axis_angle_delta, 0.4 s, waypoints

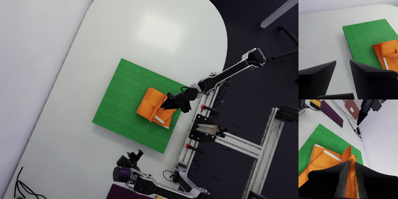R 237 -21 218, 60 66 -44, 64 -8 76, 12. L 326 283 231, 45 -14 -88, -33 -94 -2, 37. Camera 295 61 1222, 3 -9 -100, -93 -36 1

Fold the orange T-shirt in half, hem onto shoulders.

right position: -4.9 0.4 -5.3; rotation: -0.48 0.34 0.81 3.1; gripper: 0.0
left position: 0.0 0.0 0.0; rotation: -0.46 -0.55 0.69 0.1; gripper: 3.5
